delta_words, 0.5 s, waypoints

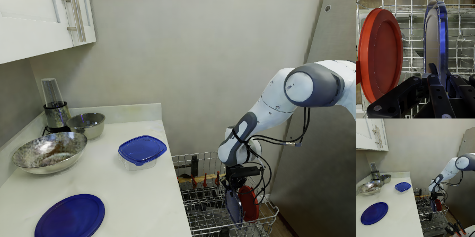R 272 731 708, 5 98 -17, -98 1 -18, 11. Camera 517, 0 42 91, 100 0 0

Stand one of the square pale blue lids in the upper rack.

R left 5 down 14 away 7 tipaway 1 tipleft 1 close 11
